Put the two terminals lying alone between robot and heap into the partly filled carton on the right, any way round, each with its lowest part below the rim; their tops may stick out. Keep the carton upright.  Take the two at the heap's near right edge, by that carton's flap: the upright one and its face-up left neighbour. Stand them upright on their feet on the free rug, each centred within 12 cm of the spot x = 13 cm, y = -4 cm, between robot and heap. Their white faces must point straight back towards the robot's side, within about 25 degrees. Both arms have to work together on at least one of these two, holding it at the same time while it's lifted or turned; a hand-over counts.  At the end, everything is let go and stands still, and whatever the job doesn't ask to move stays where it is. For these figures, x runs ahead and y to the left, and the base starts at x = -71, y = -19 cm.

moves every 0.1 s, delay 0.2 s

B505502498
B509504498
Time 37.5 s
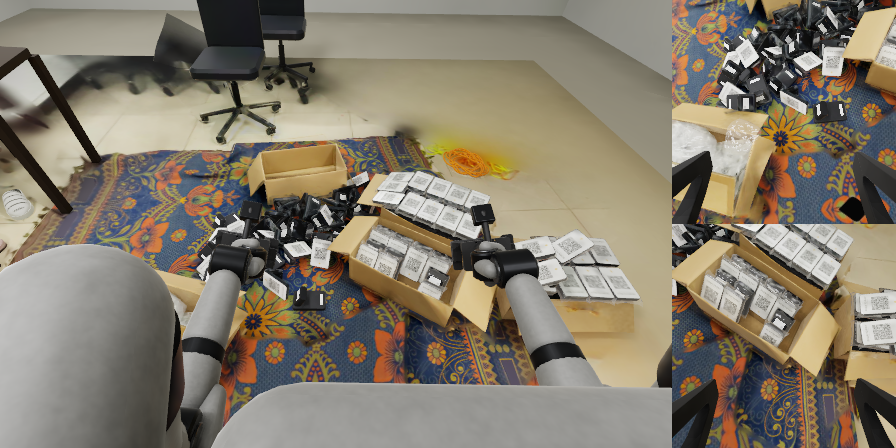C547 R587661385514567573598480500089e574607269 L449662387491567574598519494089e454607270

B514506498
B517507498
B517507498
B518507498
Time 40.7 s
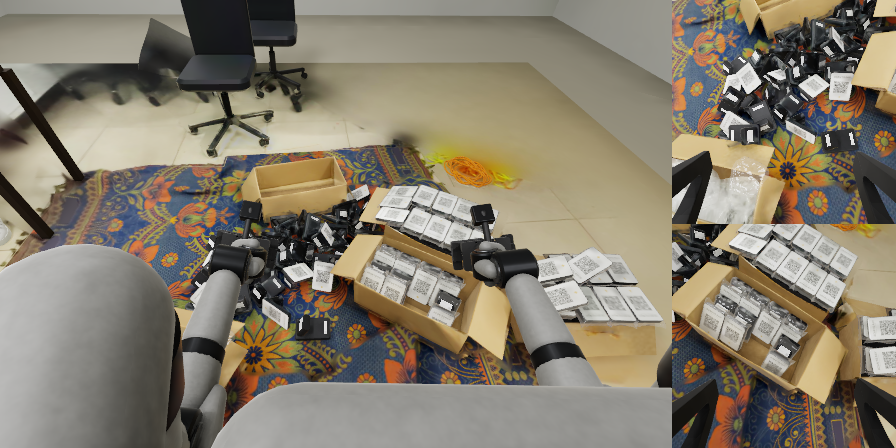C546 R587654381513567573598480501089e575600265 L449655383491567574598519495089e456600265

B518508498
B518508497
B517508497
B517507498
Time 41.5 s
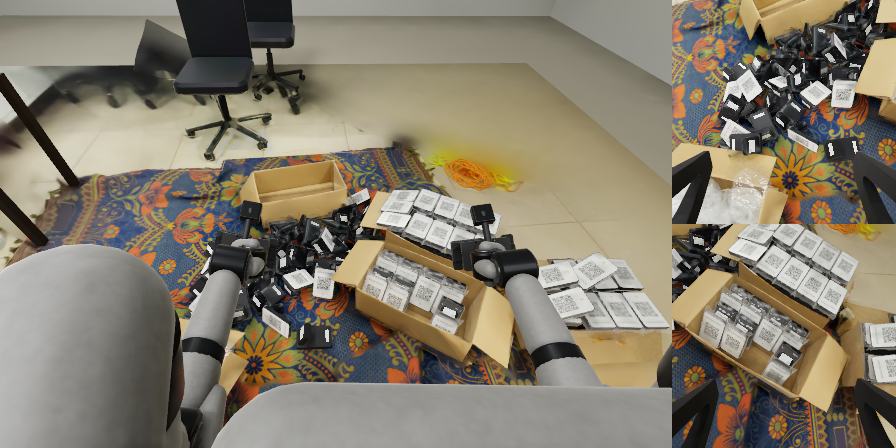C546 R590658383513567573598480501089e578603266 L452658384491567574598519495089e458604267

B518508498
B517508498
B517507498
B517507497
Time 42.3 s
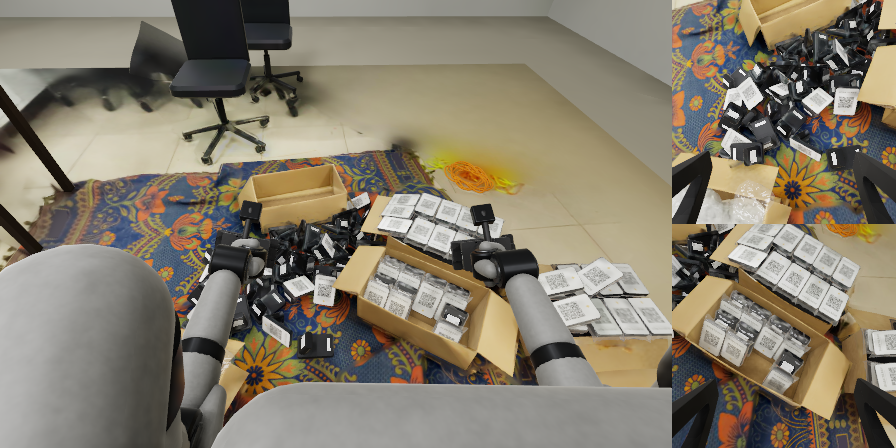C545 R589655386513567573598480501089e576601270 L451656388491567574598519494089e457601270

B518508498
B518508498
B518507497
B518507497
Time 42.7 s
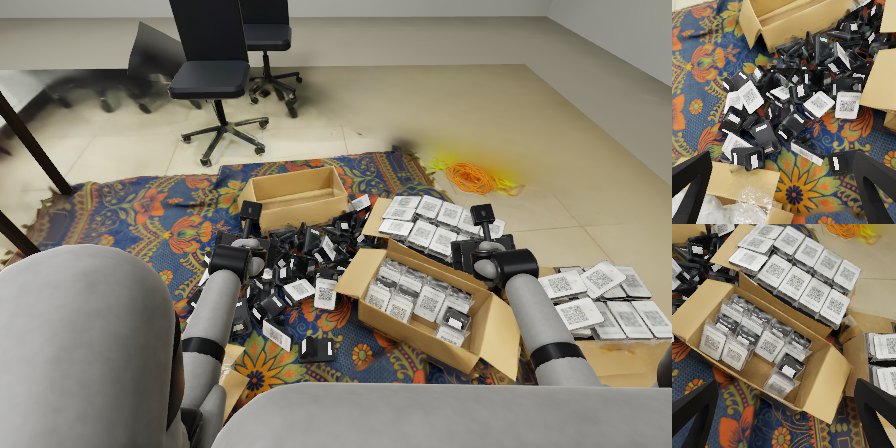C546 R590657381513567573598480501089e578602265 L452657382491567574598519495089e458603265

B517507498
B517508498
B517508498
B517508497
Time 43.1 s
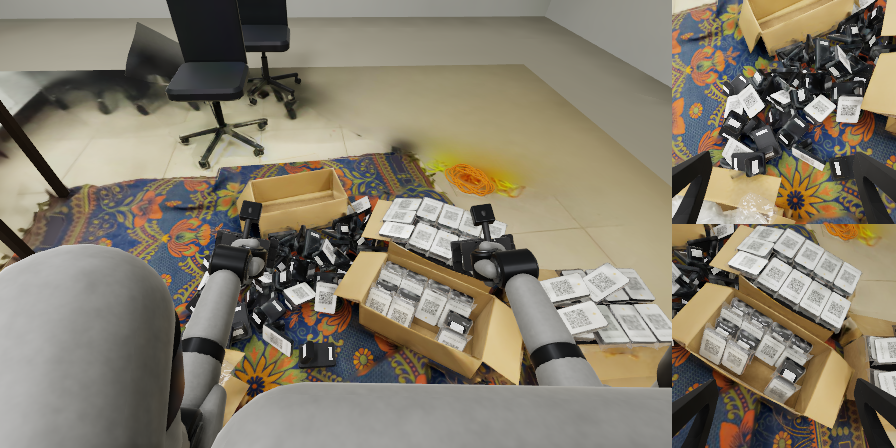C546 R587657381513567573598480500089e574603265 L449658383491567574598519494089e455603266

B518507497
B518507498
B518507498
B517508498
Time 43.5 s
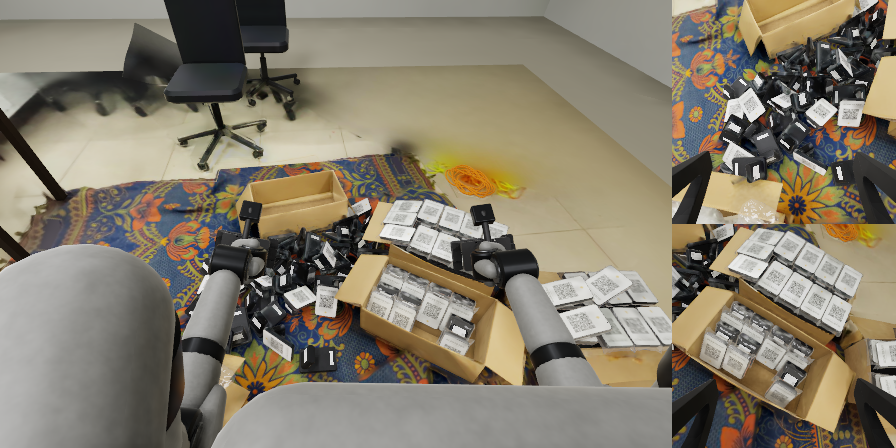C546 R590659380514567573598480500089e577605264 L452660383491567574598519494089e457605266

B517508497
B517508497
B517507498
B517507498
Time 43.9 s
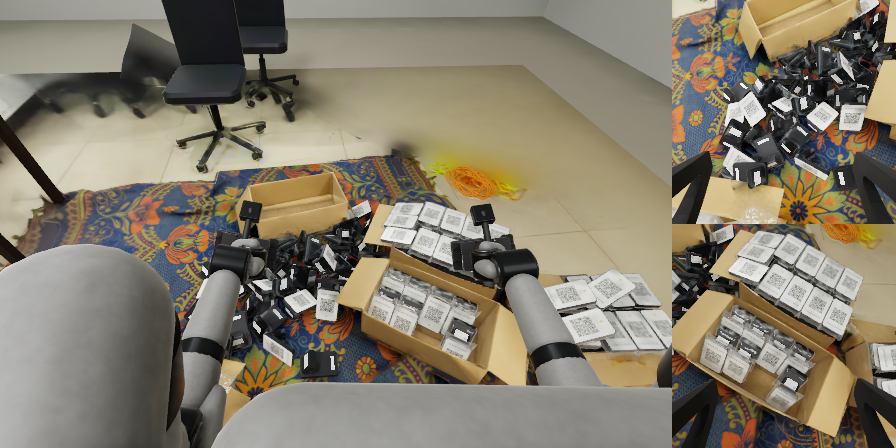C546 R584661381514567573598480500089e572607265 L447662383491567574598519494089e452607265

B517507498
B517508497
B518508497
B518508498
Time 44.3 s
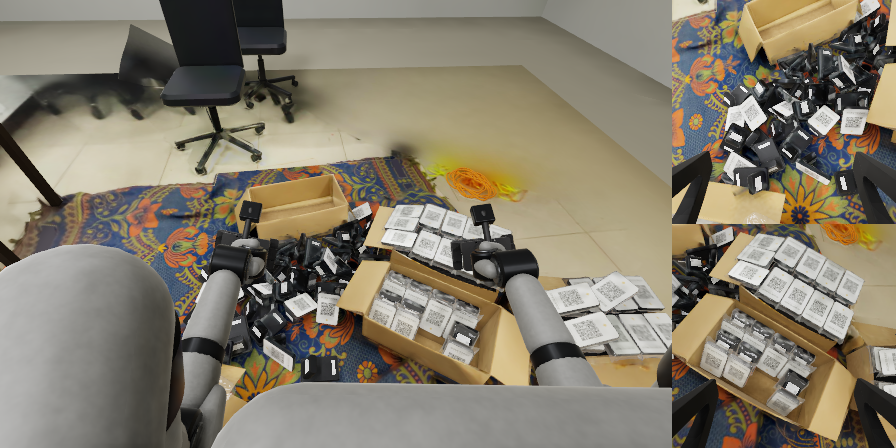C546 R587658381514567573598480500089e574603265 L449658383491567574598519494089e454604266

B518508498
B518507498
B517507498
B517507497
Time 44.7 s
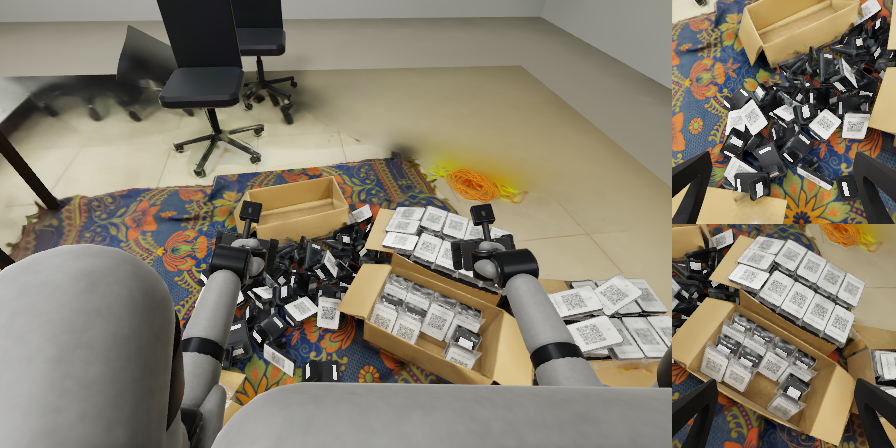C546 R587659380514567573598480500089e574605264 L449659382491567574598519494089e454605265

B517508497
B517508497
B517508498
B517508498
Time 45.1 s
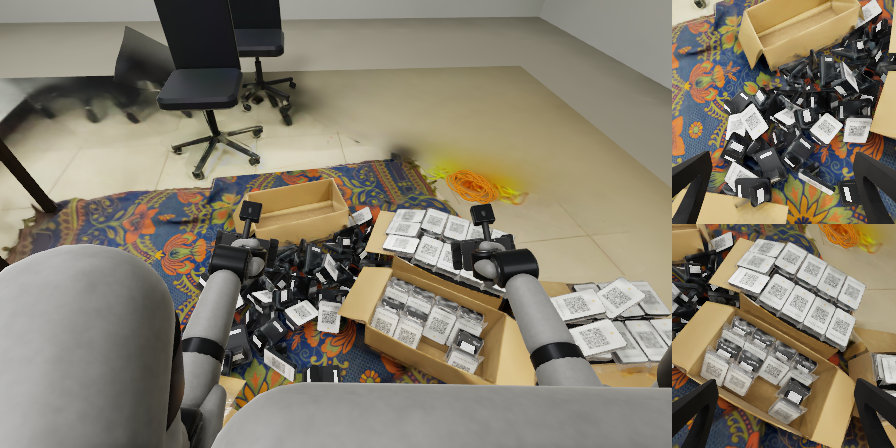C546 R586658381514567573598480500089e572604265 L448659384492567574598519493089e453604267

B517507498
B518507498
B518507497
B518508497
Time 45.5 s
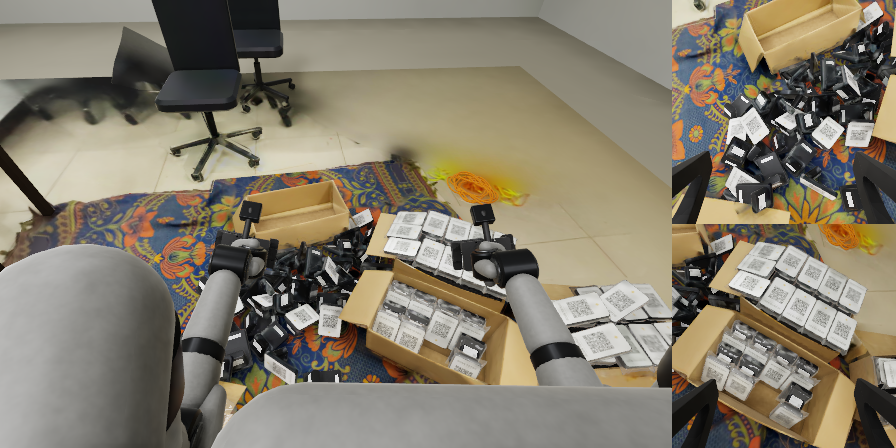C546 R585659379514567573598480500089e572604263 L447659381491567574598519494089e453604264

B517508498
B517508498
B517507498
B517507497
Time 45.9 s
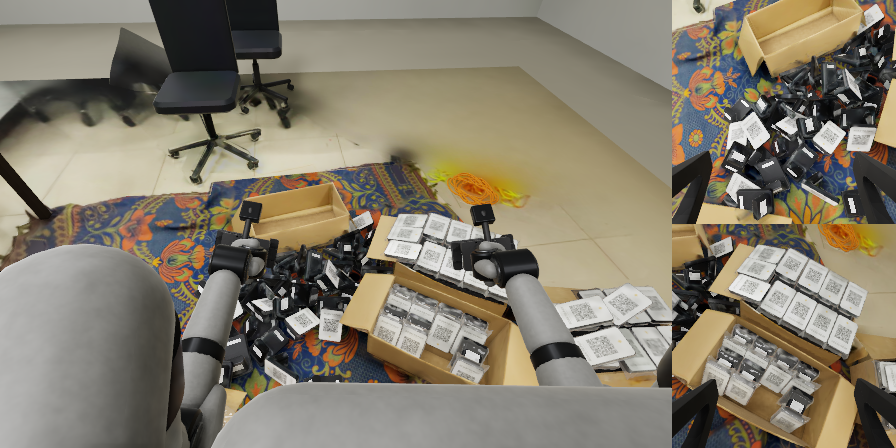C546 R586656382514567573598480500089e573602266 L448657385491567574598519494089e453602268

B517507497
B517508498
B518508498
B518508498
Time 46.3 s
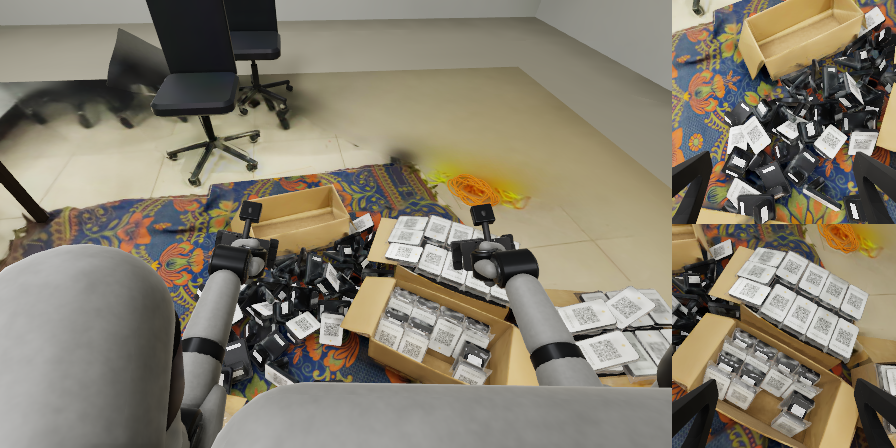C546 R588658382513567573598480501089e576603266 L450658383491567574598519495089e456604266

B518508498
B513506498
B508504499
hold
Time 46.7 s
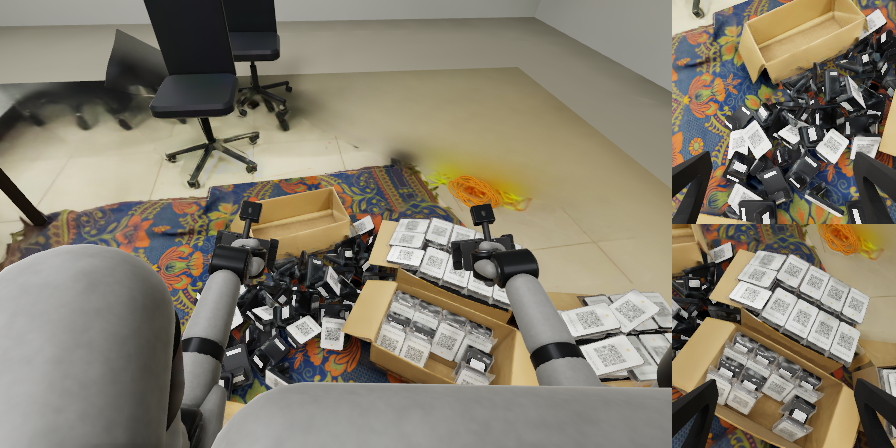C546 R586658384513567573598480500089e574603267 L448658386491567574598519494089e454604268

hold
hold
hold
R493513497498500501476 L499507500503502503467
R486525494497501503476 L497513500505504507467
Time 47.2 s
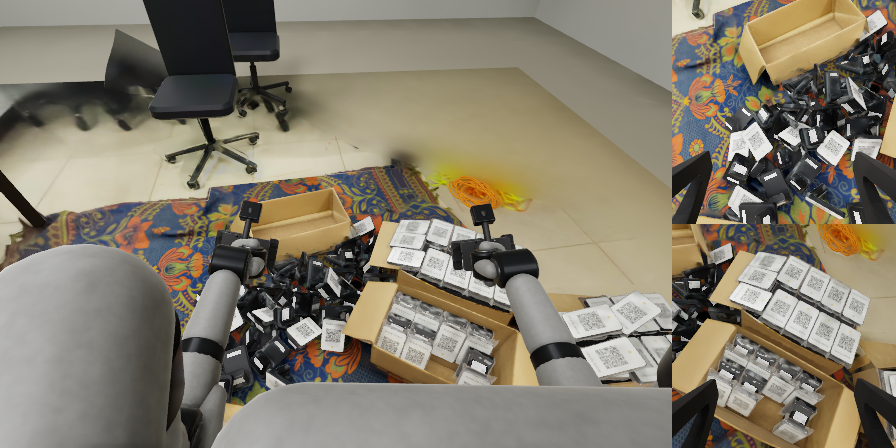C546 R587657382513567573598480501089e574603265 L449658383491567574598519494089e455603266

R480532492496501504487 L497521496505505509482
R484521495497500502500 L498516495502503506500
R485520495497500502500 L497514496503503506500
R484525495497500502500 L497514499505504508500
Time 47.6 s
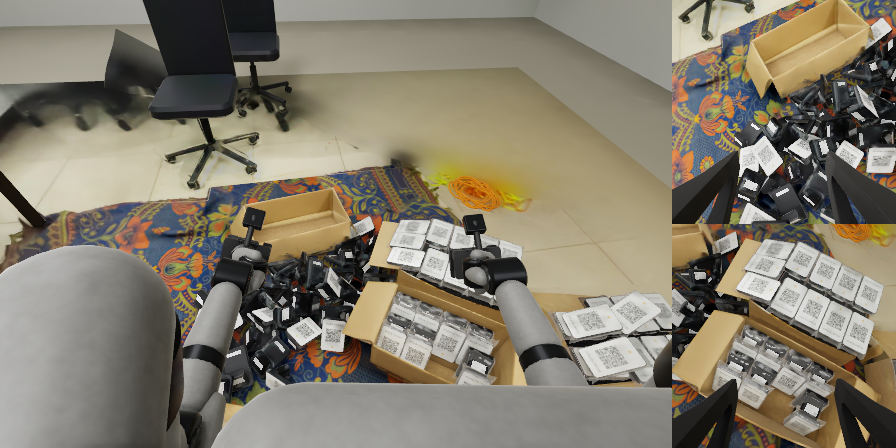C546 R582667379511571569599484501063e571603267 L448663383490561579596527491055e455603265

R480531493496500503500 L497518498505505509500
R485518497e485502504 L499512498503503505500e508502501
R486516498499501502500e484501506 L499510500504503505500e509502503
R483523497498501504500 L499510502506504506500
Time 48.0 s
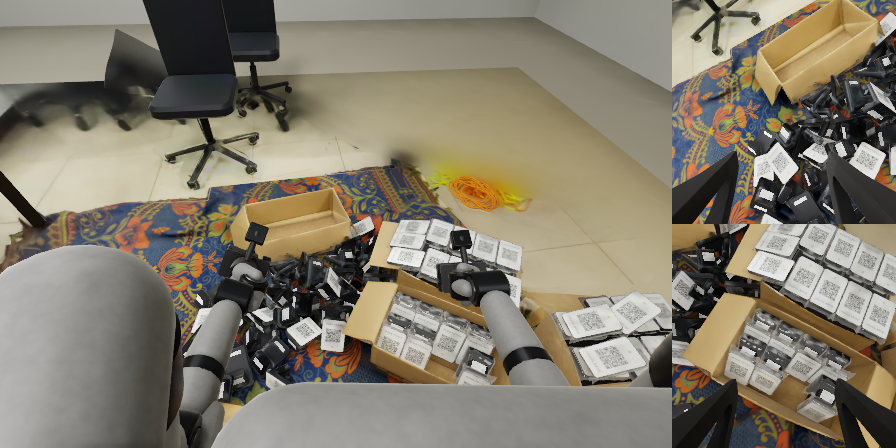C546 R577677376509575566599487501063e567604269 L447669382488555583592537488056e455603266

R481532492495501504500 L496516500506504508500
R489520495497501502500 L495511499504502505500
R489516498498501502500 L497509501504502505500
R486520500498501502500 L497507505507504507500
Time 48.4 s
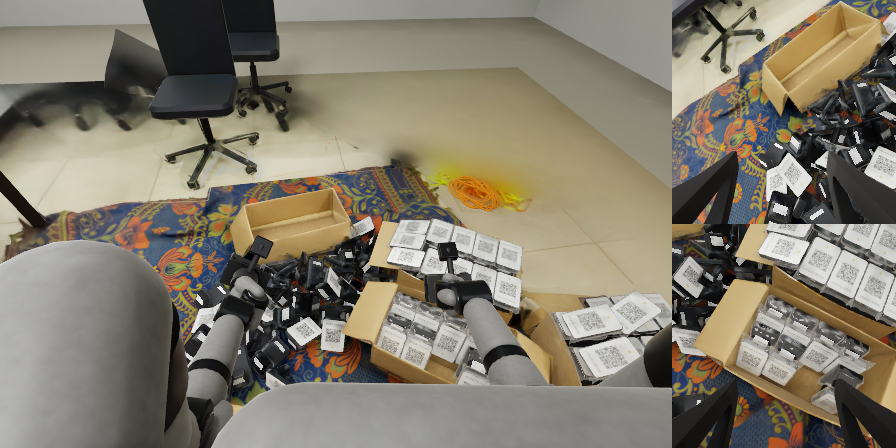C546 R570689372506579561600491501063e562602273 L446676381489549587588546485056e458602271

R481527496497501503500 L496512503507504508500e511497528
R485516498498500503500 L500506503504502505500e509506511
R488521497498500502500 L504510504505503504500
R485529493496501503500 L501515502506504507500
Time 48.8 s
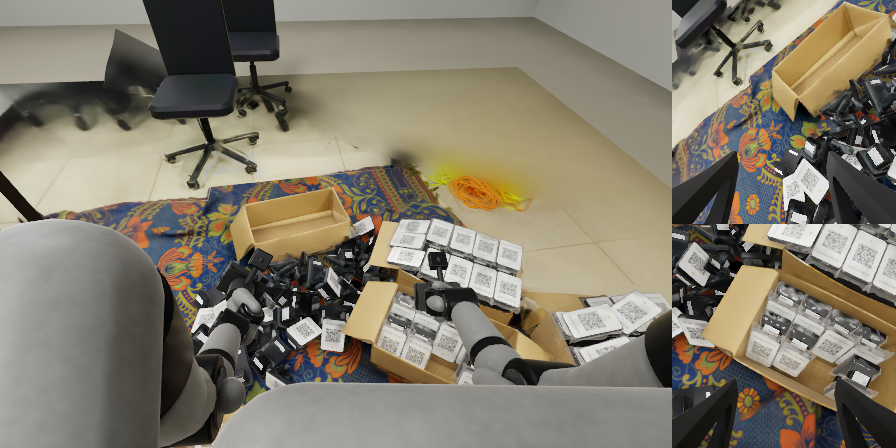C546 R565695372505580559600494500063e559601278 L444678381489541591582555485056e461599278

R480535492495501504500 L496520501506504508500
R485525495497501503500 L499516500504503504500
R486527494497501502500 L502518500505503504500
R483532492496500502500 L500517499505504507500e501527499
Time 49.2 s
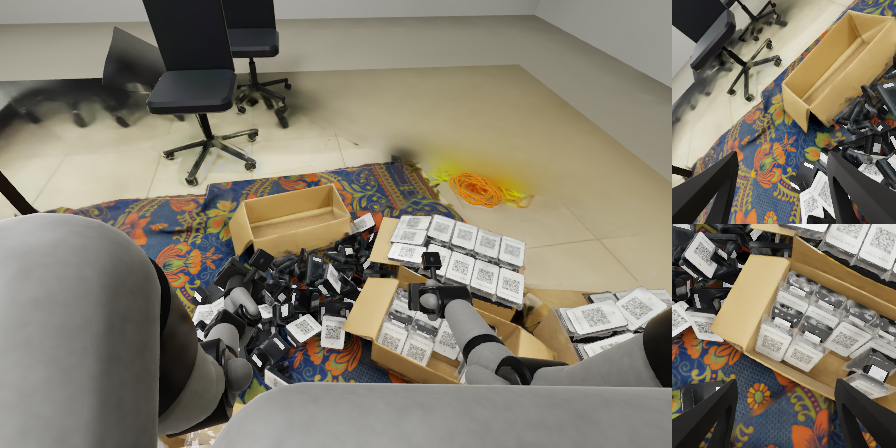C545 R565694370502583555600498499063e561599278 L449672383492532594576564485056e467596281

R486523496497500502500e490529494 L497516499504502505500
R485526494497500503500e490530494 L497520498504503505500
R490519496499501503500 L497517497503502504500e498515507
R488526493497501503500 L497516500504503505500e499518506
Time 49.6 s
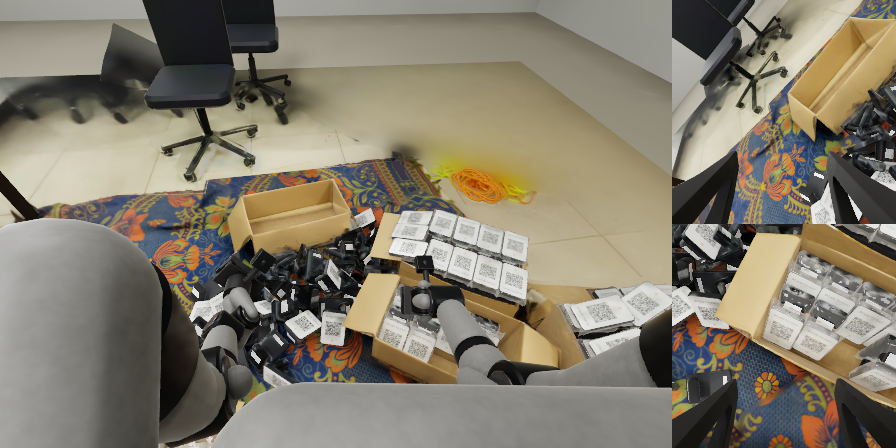C546 R557695365501585552600499498063e555600274 L445669380493526596571569486056e463598277

R484532491496501503500 L497513501505503507500
R486523495497500503500 L500511503505503505500
R485525494497501503500 L498515501505504505500
R491518498 L499512500503503504500
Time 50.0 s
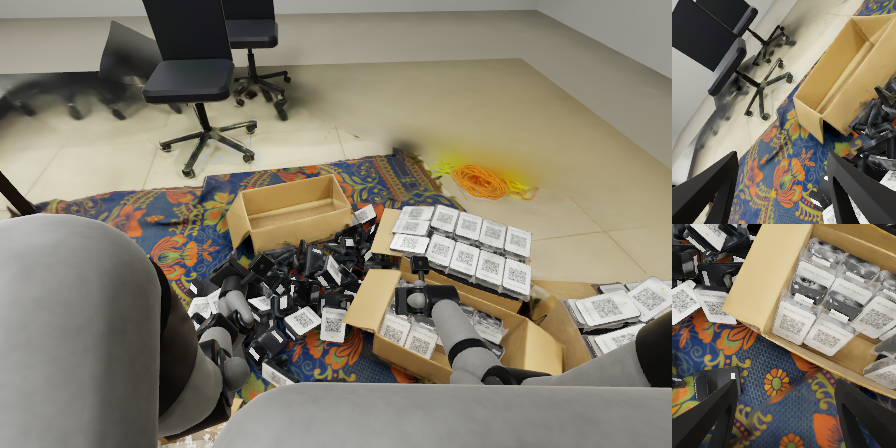C546 R552697367497587548600504499063e555602277 L445667383494520598565575488056e464597282

R488524495497500502500 L498515500504504506500
R482530492495500503500 L499515500504505508500
R486523495497501502500e489530495 L497513500505503505500
R485525494497501503500e488531495 L495519497506503505500
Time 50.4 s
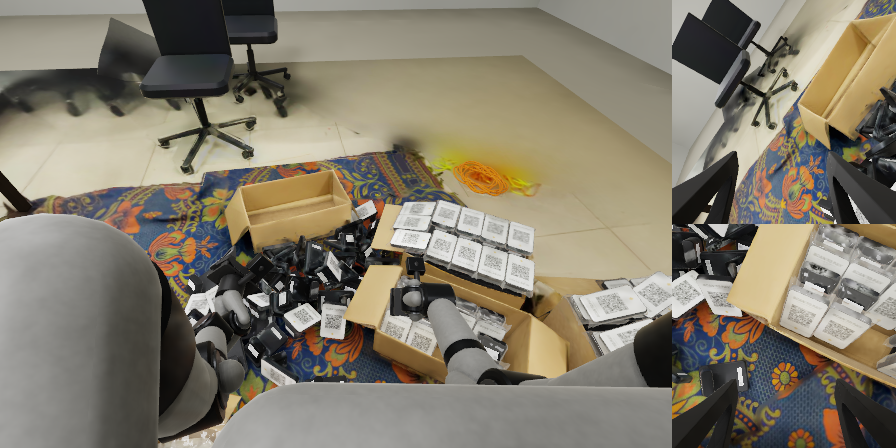C545 R548692370496589546600506497063e552597281 L445658389499515599558581488056e462593286

R490519497 L497519496503502503500e502526498
R487526494497500503500 L499520499504503504500
R484532492496500503500 L501516500503504506500
R486523496497500502500 L498513500505503505500
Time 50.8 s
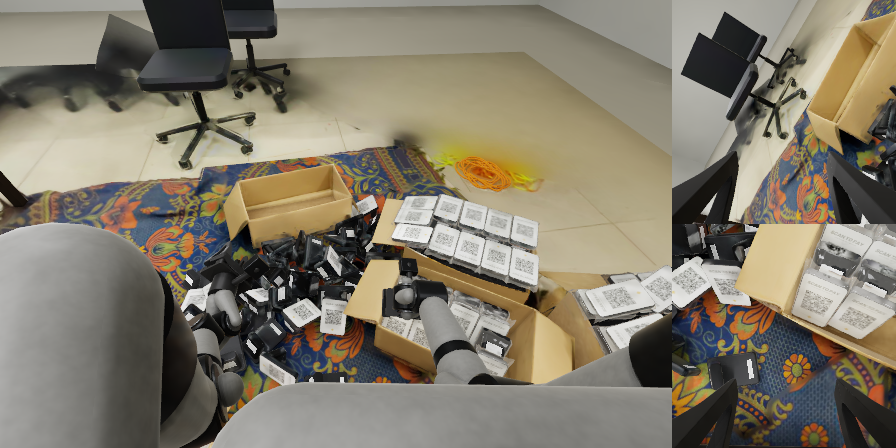C546 R541695360495590543600508495063e545602271 L439659379502511599553584490056e457599275

R486524495497500503500 L497518498506503505500
R492518499 L496517497504502504500
R487525494497500502500 L496519498505502505500
R482532492496499503500e489528501 L499518498503503507500
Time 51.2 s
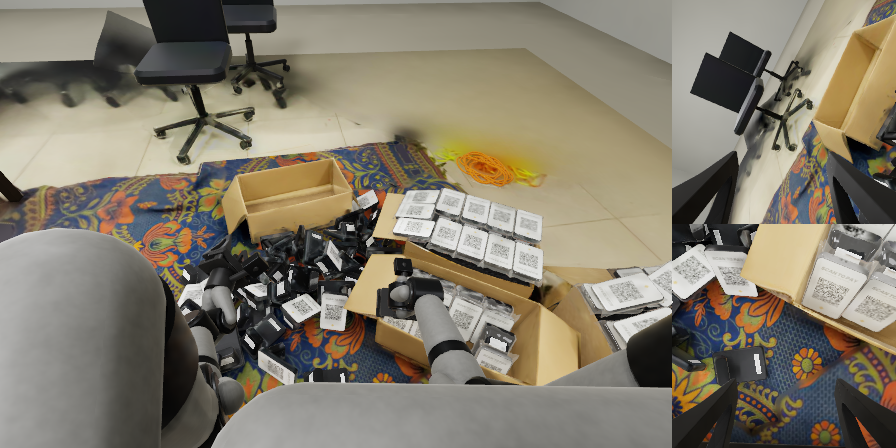C545 R538695363491591540599511496063e545603275 L440654384506505600546588493056e460601277

R486523495497499503500 L497516498505502505500
R486525494497499503500 L497518497504503505500
R492519497 L497516498504502504500
R494513497 L497511499503501502500
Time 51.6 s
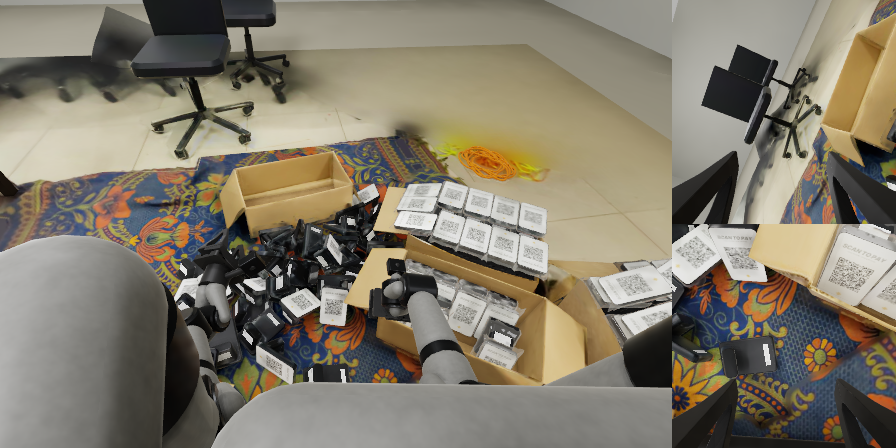C546 R537695360488592536599514497063e547606273 L444651382509500600539592497056e465605273

R488519497498499503500 L497513498502502504500
R492516496498499502500 L497510498504502504500
R486522495497499503500 L495514498504503506500
R490518497 L497516497503502504500
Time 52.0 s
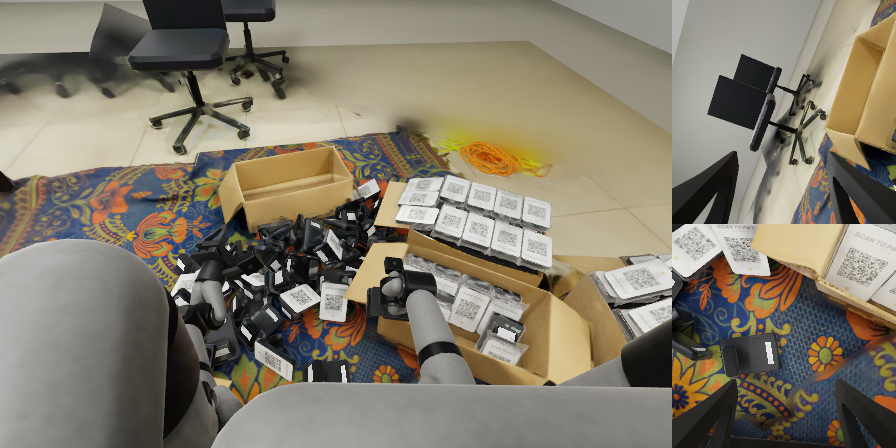C546 R537692358485593532599516498063e549606271 L447645382512496599535594500056e468605271

R486525493497498503500 L496519497505503505500
R489519496498498502500 L497514498504502504500
R485523495497498503500e492531499 L495517498506503506500
R481529495497497504500e492530502 L495520497502503507500
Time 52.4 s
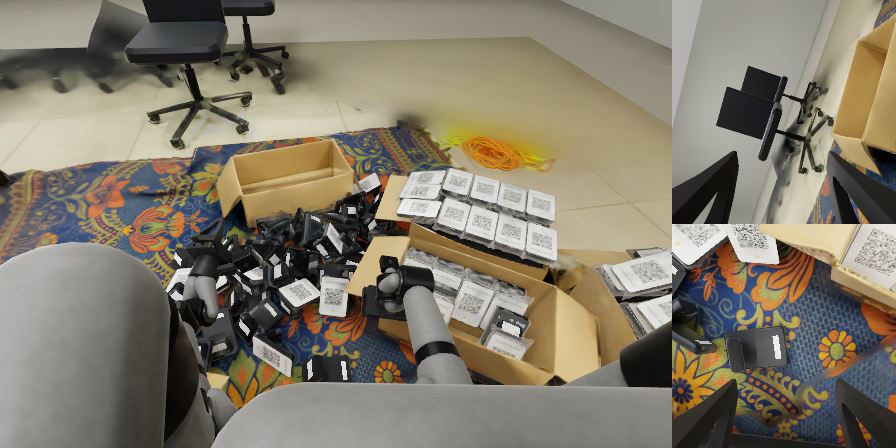C546 R527689357483594530598519498063e541605272 L440639383516493598531595502056e461605271

R485523495497498504500 L496518498505503506500
R487526493496498503500 L497517497503503506500
R490518497499498502500 L497514499506503505500
R492510499 L496512499505502503500
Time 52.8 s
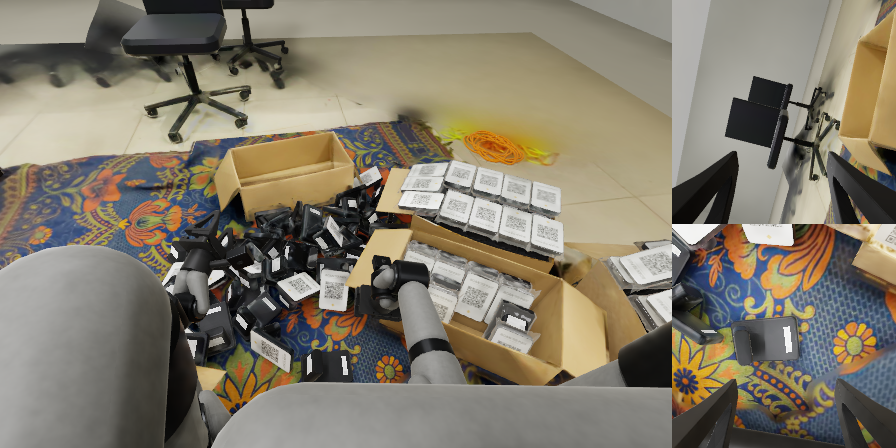C546 R517689355479594526597523499063e533607271 L434635383522490597523597505056e452608269

R488517499499498503500 L496517498506502504500
R483532493496497504500 L495522497502502505500
R486525493496497503500 L495519498505502504500
R484524494497497504500 L496519497503502505500
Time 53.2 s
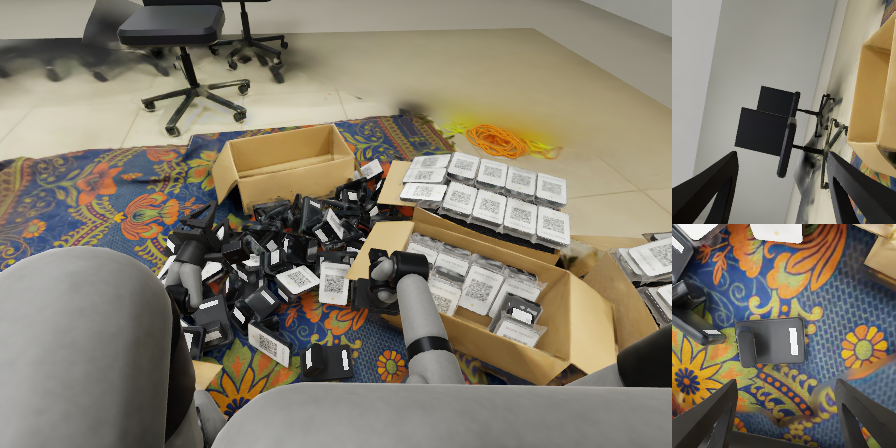C546 R519682353476594524597525502063e538605268 L438627380524487596519598509056e457605266

R488516499499498503500 L497515499506503504500
R493510500 L497512499504502503500
R488516499499498503500 L495517499505502503500
R481529495497497504500 L494524498501501504500
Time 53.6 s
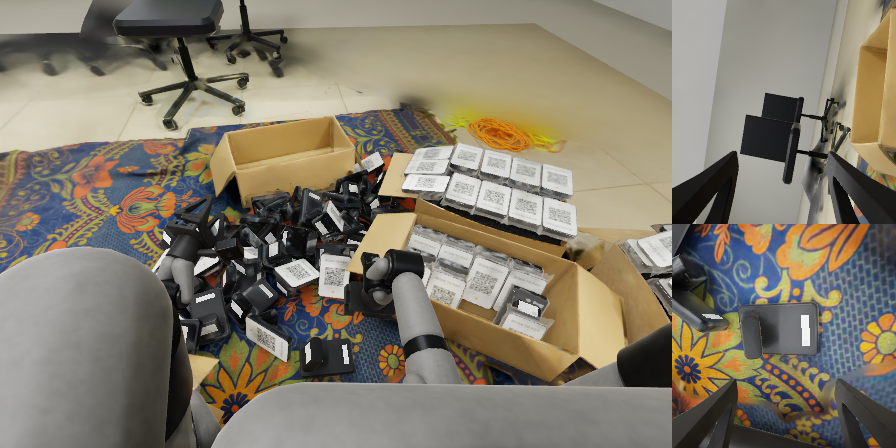C546 R514680350472594518596528504063e537606270 L437622381528484595514598512056e455606266

R485524494497498503500 L494520498504502503500
R484524493497497504500 L495519498502502503500
R488515499499498503500 L495515499505502503500
R493509499 L496509500504501502500
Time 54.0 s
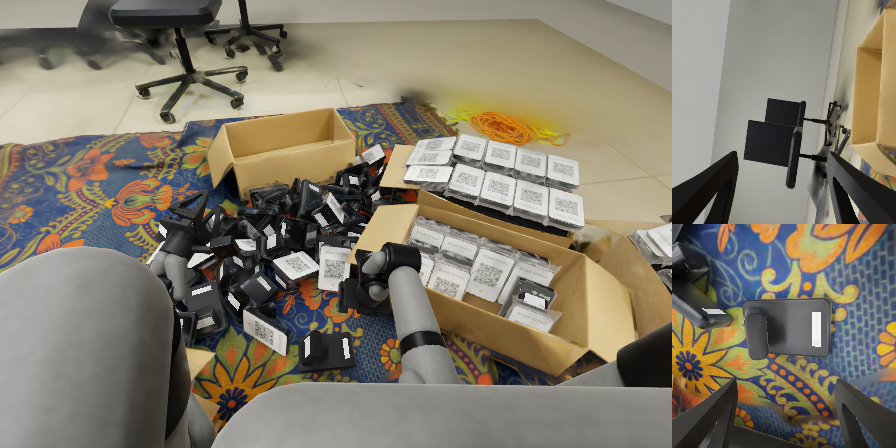C547 R507680347468594515595531505063e533607268 L433621379531483594511598514056e450608264

R488516498498498503500 L495516500504501502500
R481528495497497505500 L494524498501500502500
R485523494497497503500 L494519498503501501500
R487521495498497503500 L495519499504501502500
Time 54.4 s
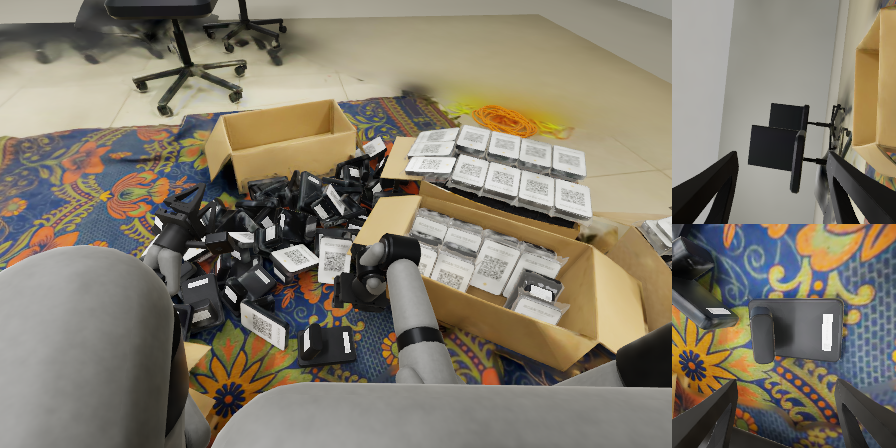C547 R505678348465593513594534506063e533610269 L434620381533482593509598516056e451610266

R487517497498498503500 L495516499503501502500
R488519496498498503500 L494518499
R487518498498498503500 L493518499
R488517497498498503500 L495517499
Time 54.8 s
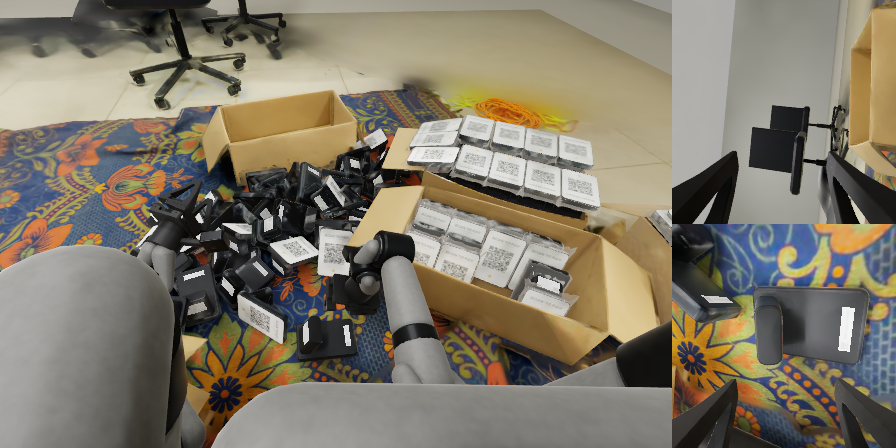C545 R507665349462592507592538508063e539597274 L439606383534481592507598518056e456598269

R490513498499498502500 L496514499
R490511498499498502500 L496510499
R491508498499498502500 L495507499
R491506500 L495508499
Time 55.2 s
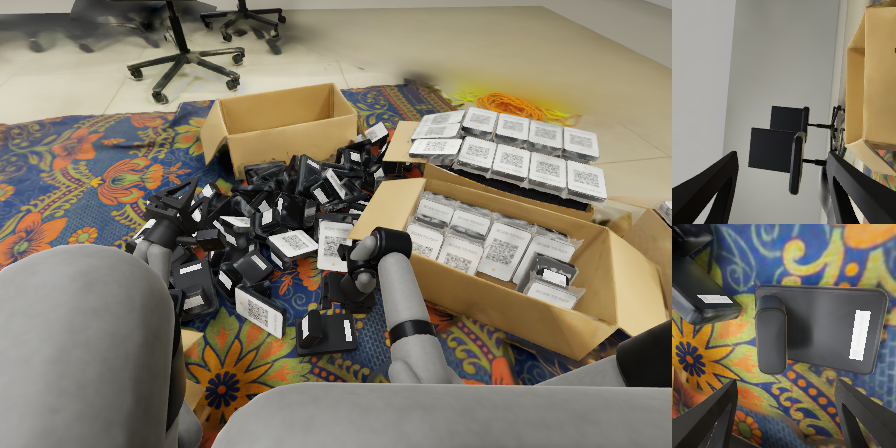C546 R502668346460591504591540510063e536602273 L435609381534481592506598518056e454602267

R492506499499499502500 L496506499
R492507498e502511503 L496507499
R494507498499499502500 L496506499
R499507499 L496504499
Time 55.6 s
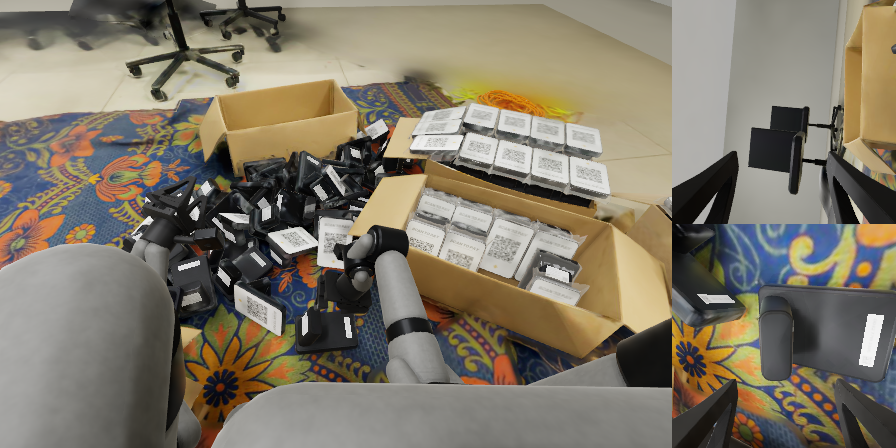C546 R497667345456590502589543511063e535602274 L434609380534480592506598519056e453603267

R501505499 L497501500
R500502501 L497499500
L497499500
L497499499
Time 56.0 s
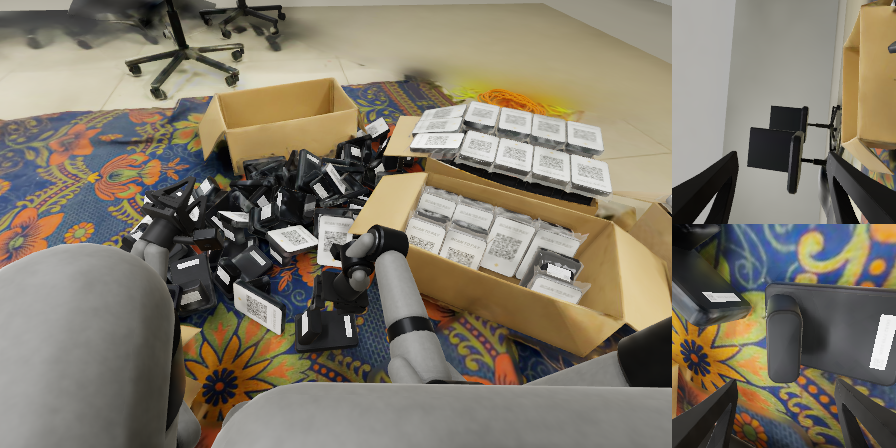C546 R494668344456590502590543511063e533602273 L431610380534481592506598519056e450603266

L498499499
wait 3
R493514497
R487524496
R489521494
R490516498
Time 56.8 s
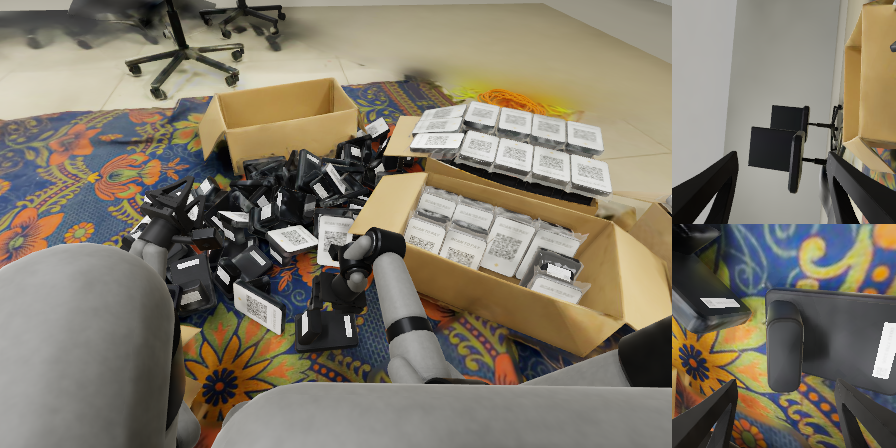C546 R492673344457590502590543511063e533602274 L431609379534480592506598519056e450603266

R490514502
R491512502
R494510502
R494507503
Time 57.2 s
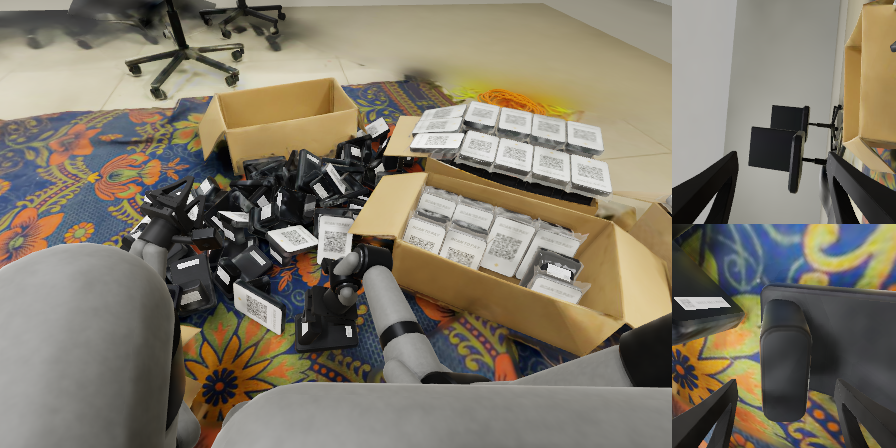C546 R489680342457590501590543511063e533601276 L431609379534480592506598519056e450603266

R494505503
R495505503
R496505502
R495505502
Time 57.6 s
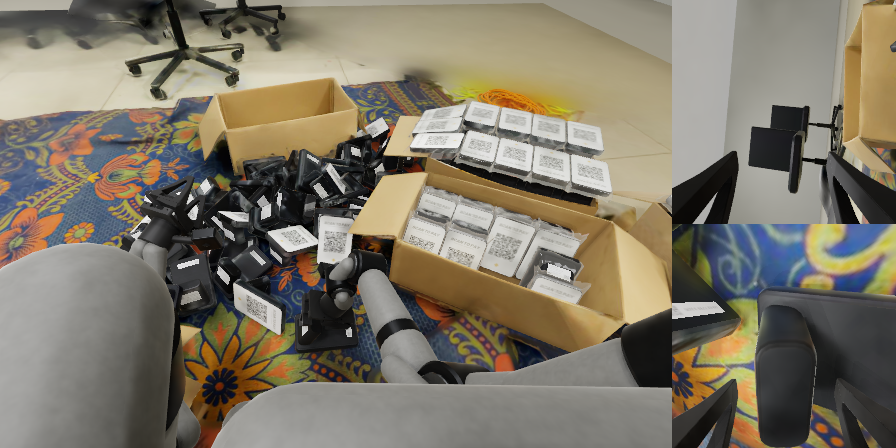C546 R487683342457590501590543511063e533600278 L431609379534480592506598519056e450603266

R495504502e501495510
R497501503e502496508
R501499504
R502501500
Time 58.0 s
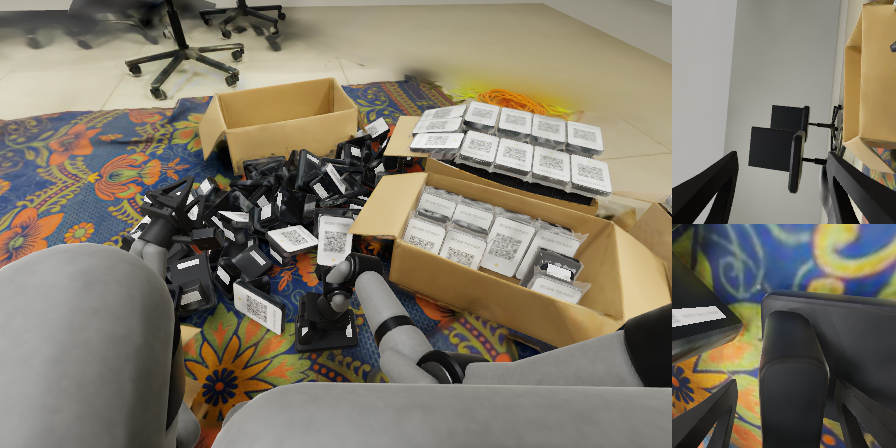C546 R485684343455589501589544511063e533598280 L431609379534480592506598519056e450603266

R501502499
R501502499
hold
hold
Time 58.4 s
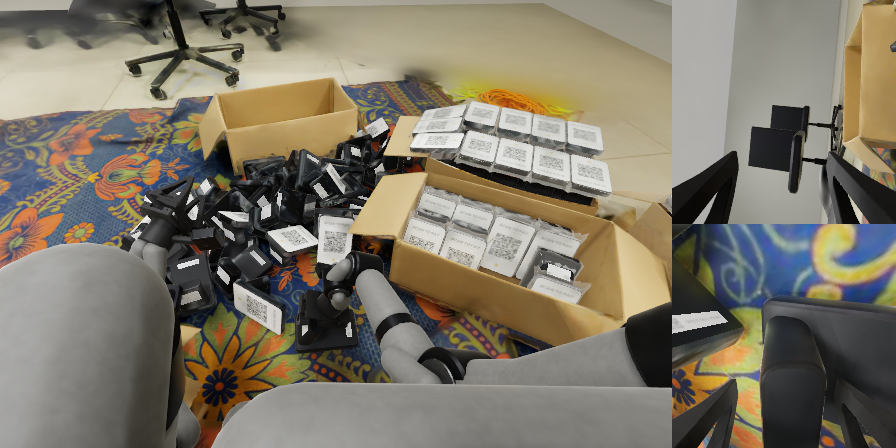C546 R485684344456590502589544511063e533598281 L431609379534480592506598519056e450603266

R500501500500499500460
R500501500500499500460
R500501500499499500460
R499500501500500500469
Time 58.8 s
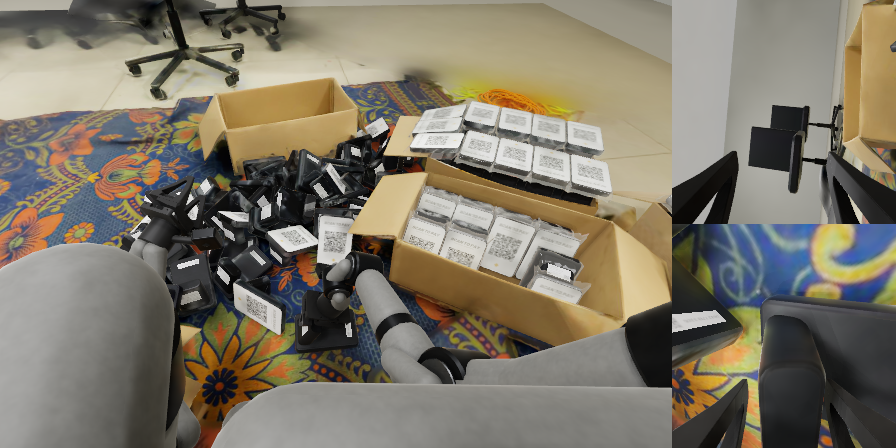C546 R486684343456590502589544511041e533598281 L431609379534480592506598519056e450603266

R499500501500500500469
R500501500500500500469
R501487501
R502472502501499500490
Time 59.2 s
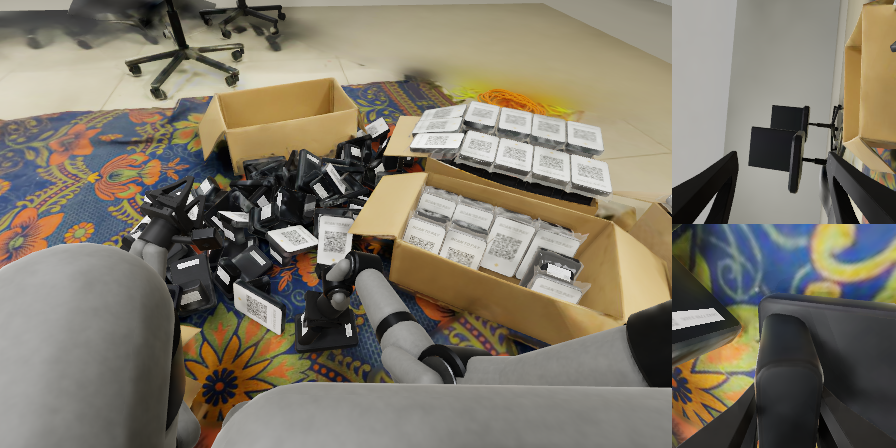C546 R486685343456590501589543512032e533598281 L431609379534480592506598519056e450603266

R504463507505495501490
R506461512509493501490
R512461516511491500490
R514463515511490500490
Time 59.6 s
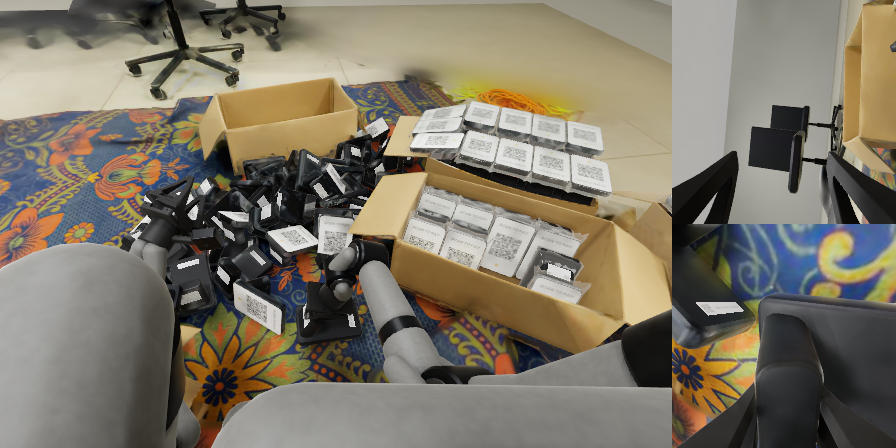C546 R488671346457590505589541519032e536601276 L431609379534480592506598519056e450603266

R517462518513488500490
R518458522515487500490
R519458523515487499490
R519459522515487499490
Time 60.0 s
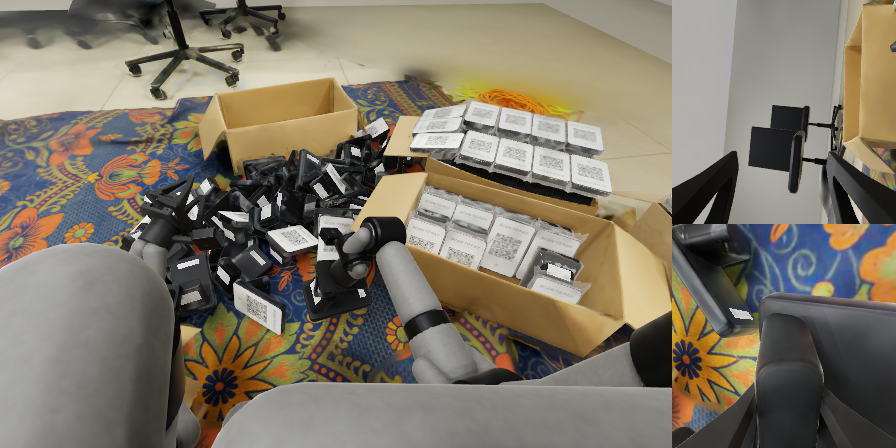C546 R494656353455588514584536540032e547602277 L431609379534480592506598519056e450603266

R521460522515486498490
R522461523514487498490
R529465523512488495490
R533468521510487493490e547463523
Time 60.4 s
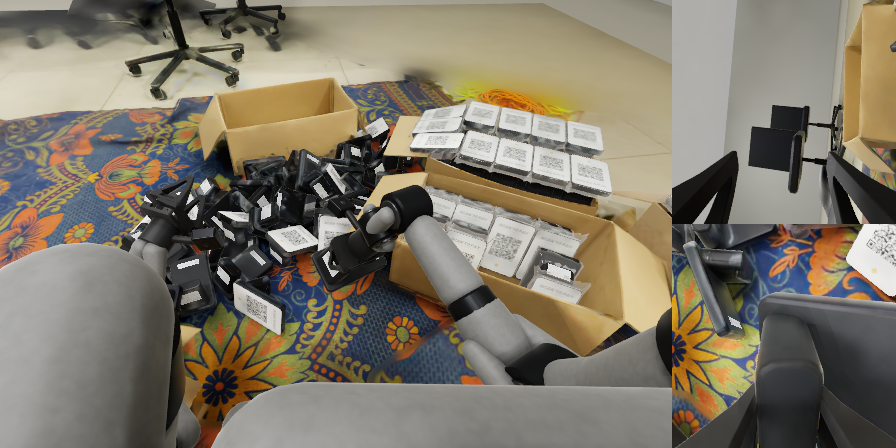C546 R502643360454586522577526559032e562597282 L431609379534480592506598519056e450603266

R534477517507489492490e543460522
R537482517504492491490
R533487514502493492490
R533492511501493491490
